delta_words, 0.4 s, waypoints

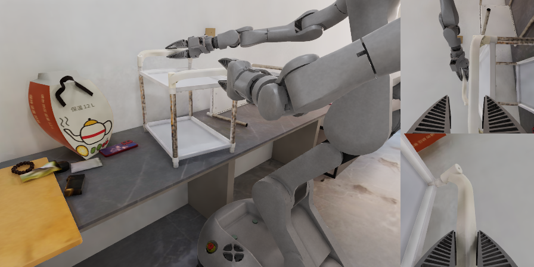R -162 90 1289, -94 20 27, -12 -95 27, 34. L 70 113 765, -28 -2 96, 1 100 3, 54. Camera 503, 0 39 92, 100 0 0

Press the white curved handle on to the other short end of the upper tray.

R left 3 down 4 away 6 close 34 L right 0 open 1
